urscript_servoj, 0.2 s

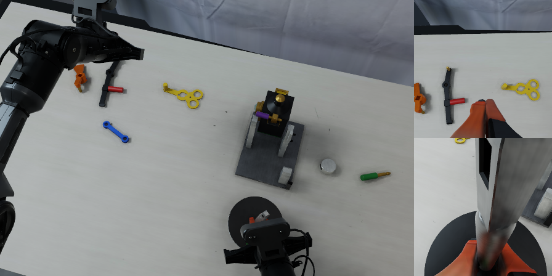R joints 51 90 -22 39 -32 -20, 273 -85 100, 74 35 -57, 42 -91 0, 15. L joints 3 107 -102 0 53 -1, 506 267 267, 63 -1 -78, -3 -100 -1, 0. Camera 68 -32 895, 41 10 -91, 25 -97 0
servoj([0.8878, 1.5706, -0.3798, 0.6837, -0.5525, -0.3426]) # right
rq_move(217) # right
servoj([0.0596, 1.8655, -1.7726, -0.0030, 0.9190, -0.0192]) # left
rq_move(255) # left

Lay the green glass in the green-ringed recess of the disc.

servoj([0.7928, 1.5652, -0.3275, 0.3284, -0.5281, -0.1590]) # right
rq_move(255) # right
servoj([0.0603, 1.8551, -1.7626, -0.0058, 0.9149, -0.0137]) # left
